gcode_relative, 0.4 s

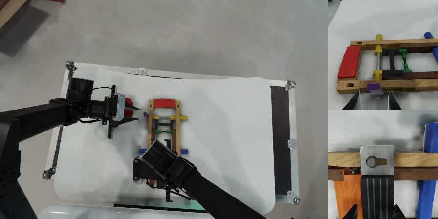R 197 0 32, -1 17 -99, 100 5 0, 36. L 363 103 58, 3 -93 -37, -100 -4 0, 27. Camera 226 3 759, 22 1 -98, 7 -100 0

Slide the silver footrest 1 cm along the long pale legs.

T1 G91 G1 X-9.7 Y-0.5 Z-0.5 A0.0 B0.0 C0.0 S35.3
